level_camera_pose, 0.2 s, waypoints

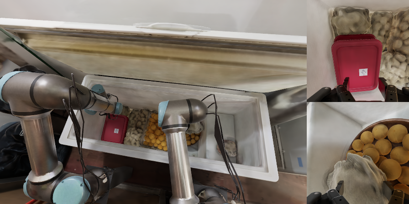R 203 1241 265, 62 73 -29, -73 67 13, 76. L -424 1056 325, -4 96 -28, 99 -1 -17, 60. Camera 1456, -6 92 38, 100 7 0
R551810316562573471427567513076 L394764331496596472599499483060

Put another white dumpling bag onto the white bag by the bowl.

R550804317558576472423563513076
